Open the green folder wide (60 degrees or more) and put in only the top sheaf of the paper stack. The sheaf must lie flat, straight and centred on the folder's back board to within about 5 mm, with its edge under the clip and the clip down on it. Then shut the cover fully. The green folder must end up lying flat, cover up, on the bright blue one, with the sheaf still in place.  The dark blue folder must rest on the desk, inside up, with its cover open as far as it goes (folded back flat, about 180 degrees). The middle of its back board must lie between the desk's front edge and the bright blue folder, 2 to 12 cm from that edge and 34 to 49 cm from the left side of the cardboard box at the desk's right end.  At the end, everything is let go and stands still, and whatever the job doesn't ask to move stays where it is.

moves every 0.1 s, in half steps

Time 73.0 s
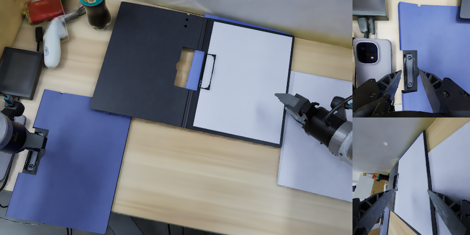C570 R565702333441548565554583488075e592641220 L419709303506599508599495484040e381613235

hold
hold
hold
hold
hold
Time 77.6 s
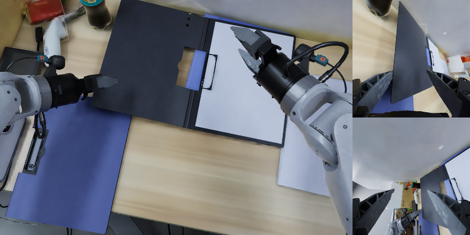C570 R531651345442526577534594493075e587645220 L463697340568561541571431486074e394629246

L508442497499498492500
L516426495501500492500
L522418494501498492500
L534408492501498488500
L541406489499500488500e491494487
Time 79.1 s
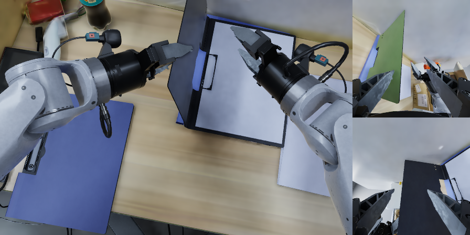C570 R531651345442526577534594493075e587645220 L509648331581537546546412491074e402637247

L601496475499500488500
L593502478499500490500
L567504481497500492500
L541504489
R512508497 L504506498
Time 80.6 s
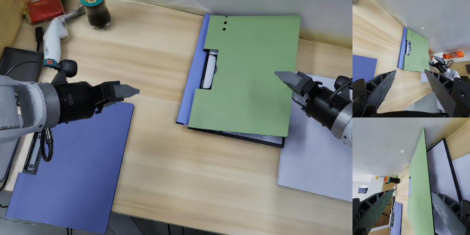C570 R561687339439543567550586490075e594638220 L478668318569564533569428494063e386623235

R526576498493496492500 L378562472489510545494
R516560499496498496500 L376564473489510545492
R514554497496498496500 L380562472489510545494
R518540497 L378564468489510545492
R524528496498498498500 L380562470489510543494
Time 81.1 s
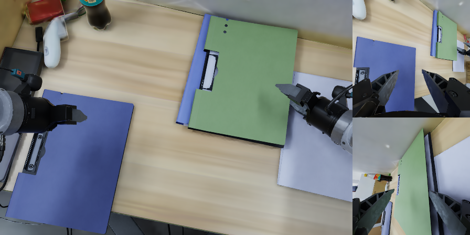C570 R565700338439547564553584489075e592639226 L448683311541589521591460491051e380612233

R528518496 L378564468489510543492
R528512496 L380564468489510543494
R516506497 L388562470489510543492
R508504497 L398564469489510543494e501496510
R502504496e510490499 L438566480492506523500e505504512
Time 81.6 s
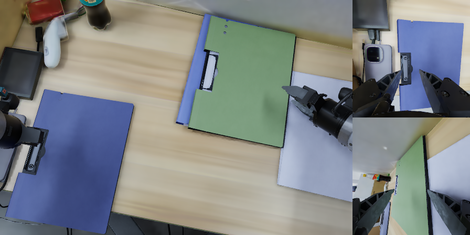C570 R569701338439547564553584489075e593638228 L420699304508599510598493484040e380609233

R502504496e512488499 L469566490496502506500
R506502498 L490552497
L498538494
L500518498
L500508498e500496506
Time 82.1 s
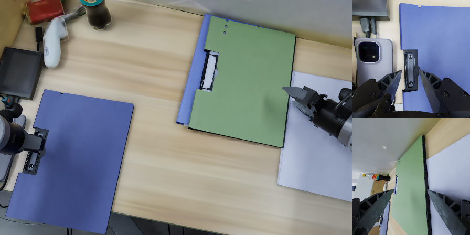C570 R569702337439548563554583489075e594637228 L418708303507599510598494483039e381612234

Le498492506
L496500498
L496500500
hold
hold
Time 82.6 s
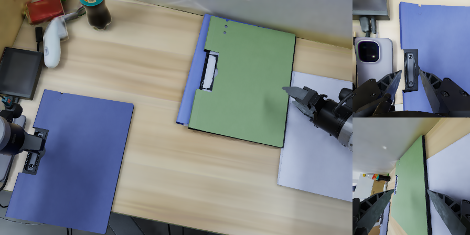C570 R569702337439548563554583489075e594636227 L418709303507599509598495484039e381611235

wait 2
R498502498499500492500
R498504494499500488500
R489502487496498476500
R489508481492500466500
R483502479493498462500
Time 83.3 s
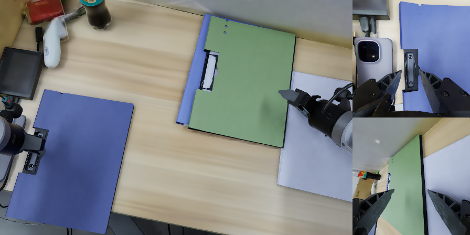C570 R569704335451562561570570485075e596635223 L418709303507599509598495484039e381611235

R482504475493496460500
R480504475491496459500
R480504477491496459500
R479506481494496466500
R481510485496498474500
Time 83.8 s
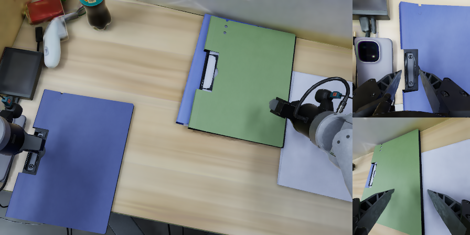C570 R566706330476580556590540481075e598635220 L418709303507599509598495484039e381611235

R483514491499498488500
R483516493
R488512497
R484506497
R480502499
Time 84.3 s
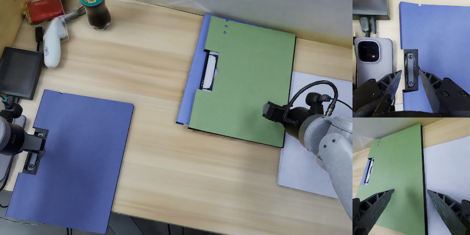C570 R563708329478580555591537482075e596636220 L418709303507599509598495484039e381611235

R476498502
R474500502
R472500500
R474500500
R476500498
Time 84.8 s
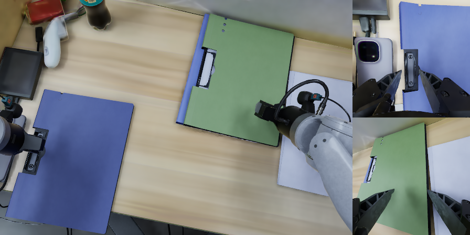C570 R559708330479580556591537482075e595637220 L418709303507599509598495484039e381611235

R490500497
R502498496
R512488493
R517478491
R513478491
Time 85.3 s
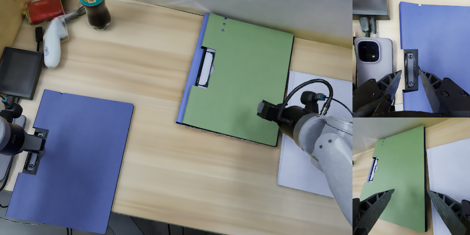C570 R560705329478580555591538482075e596636219 L418709303507599509598495484039e381611235

R511482491e505498488
R504490494e499502490
R500498496
R496502496
R496500498
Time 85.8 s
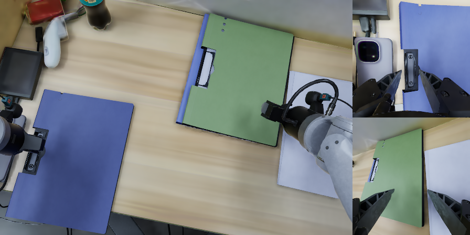C570 R562703328478580555591537482075e597636218 L418709303507599509598495484039e381611235

hold
hold
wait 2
L500504500
L498508500
L498510500
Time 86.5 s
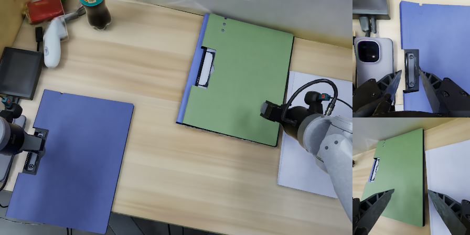C570 R561703328478580555591537482075e597636218 L418709303507599509599495484039e381611235

L500510500
L502510500e501492510
L502508498e499490512
L498504500
L498504502
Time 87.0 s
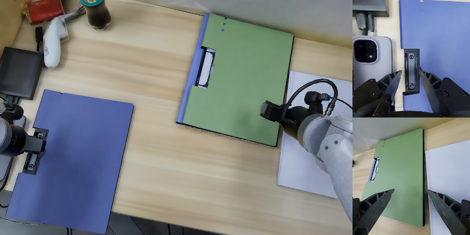C570 R561703328478580555591537482075e597636218 L417711303507599509599495484039e381611236

L500506500
L502508500
L502508500
L502510498e501494512
L502512498e501492512
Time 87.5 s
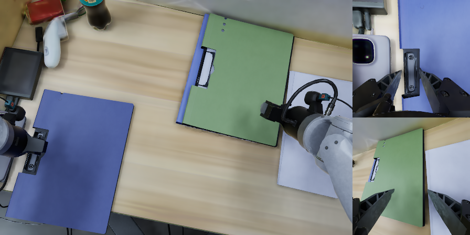C570 R561703328478580555591537482075e597636218 L418713303507599509599494484039e381611237

L498506500
hold
hold
hold
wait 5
L500502498500502500461
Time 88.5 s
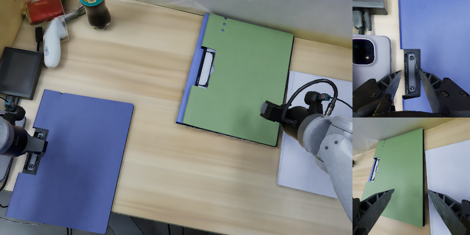C570 R561703328478580555591537482075e597636218 L418713303507599510598494484035e381610238

L500500498500502500461
L500500498498500502471
L500500498498500502471
L500500500500500500471
hold
